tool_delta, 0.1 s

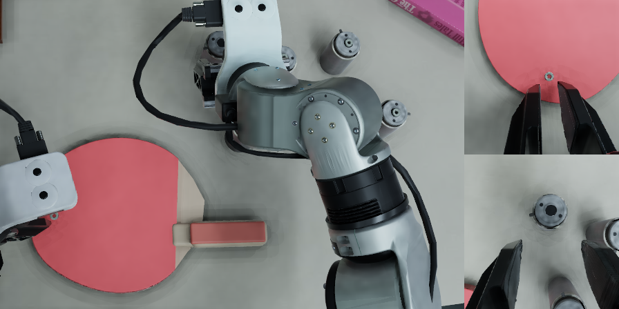R 106 668 262, -8 84 54, 99 0 15, 47. L -66 700 115, 47 87 15, 30 0 -95, 13. Camera 733, 16 96 25, 99 -16 0

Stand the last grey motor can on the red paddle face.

R513500513500503501501 L500500500500500500501
